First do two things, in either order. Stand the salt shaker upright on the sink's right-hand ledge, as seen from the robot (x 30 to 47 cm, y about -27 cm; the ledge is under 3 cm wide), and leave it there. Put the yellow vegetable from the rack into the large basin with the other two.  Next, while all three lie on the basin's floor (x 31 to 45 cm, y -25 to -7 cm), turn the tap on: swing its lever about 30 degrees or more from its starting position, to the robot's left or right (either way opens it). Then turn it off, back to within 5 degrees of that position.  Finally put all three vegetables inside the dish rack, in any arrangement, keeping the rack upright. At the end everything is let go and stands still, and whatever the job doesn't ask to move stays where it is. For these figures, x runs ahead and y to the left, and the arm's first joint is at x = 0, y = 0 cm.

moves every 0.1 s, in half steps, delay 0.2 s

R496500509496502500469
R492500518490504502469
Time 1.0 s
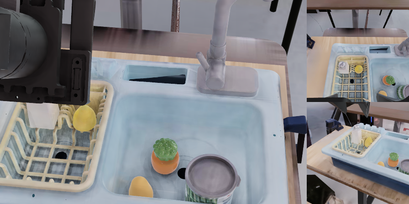C548 R470598345508570571599501489073

R474526539472504505481
R459564550451506507500
R447598551435506509505
R446610540426506510500
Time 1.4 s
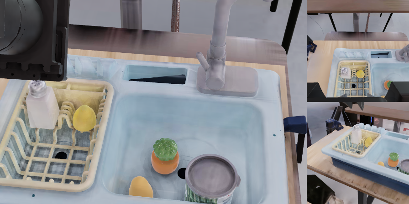C548 R468596351507571570599501489041

R460592526443504506500
R474568519462504503500
R488542497476504500500
R496524489483504499500
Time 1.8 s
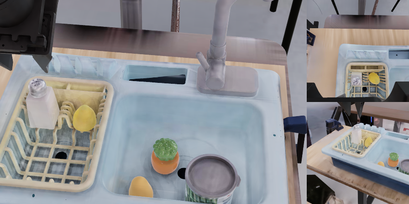C548 R459608364503587549599502490042

R499518487487504501500
R499520487487502499500
R499522487487502499500
R499522487487502499500
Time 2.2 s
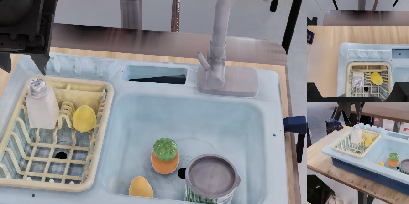C548 R458610365503589545599502489042

R498520488489502500500
R499514493493502501500
R499506497
hold
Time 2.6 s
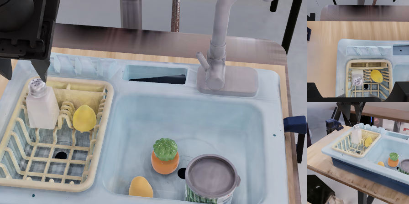C548 R458612363504591541599501488042

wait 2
R501510513504502500500
R500522524506506501500
R502546536508508501500
R504572541506508501500
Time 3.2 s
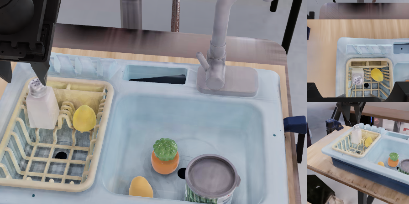C548 R458612364504591541599502487042

R505576528
R505564519501502498500
R505542513501502498500
R506528511501502498500
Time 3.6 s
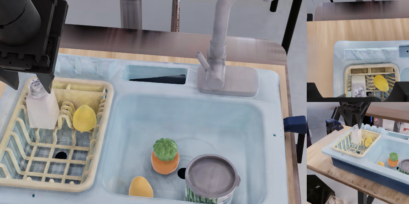C548 R458621367504591540599502485042

R506520507
R506518502
R504516502
R504514502
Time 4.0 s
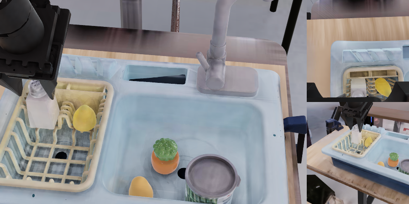C548 R458624368505592540599502484042

R504514502
R504512500
R504508502
R502504501
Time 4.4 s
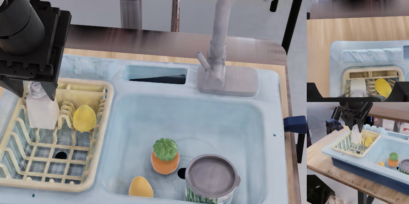C548 R459625368505592540599501484042

hold
hold
hold
hold
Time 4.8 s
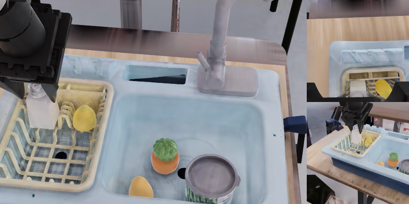C548 R459626368505591540599501484042

R501500498500498500474
R500500500500498500474
R500500500500498500485
R498498499501498503492
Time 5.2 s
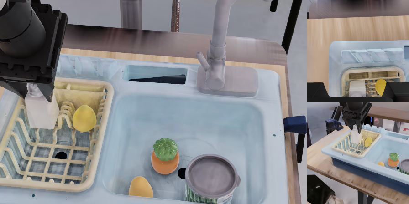C548 R459626368506591540599501484025

R500476496499498502492
R499456491497498501492
R529422482497492501490
R559394475497488501490
R610406471503486499490
